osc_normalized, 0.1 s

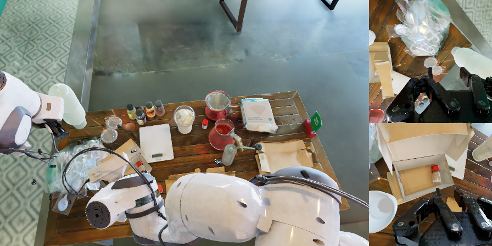R 346 174 157, 54 -13 -83, 31 -89 34, 32. L 483 419 322, 24 6 -97, 72 66 22, 58. Camera 44 9 1053, 50 -2 -87, -7 -100 -2

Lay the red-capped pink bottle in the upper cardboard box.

[-0.060, -0.041, -0.023, 0.069, -0.048, -0.057, 0.26, 0.000, 0.000, 0.000, 0.000, 0.000, 0.000, -0.32]
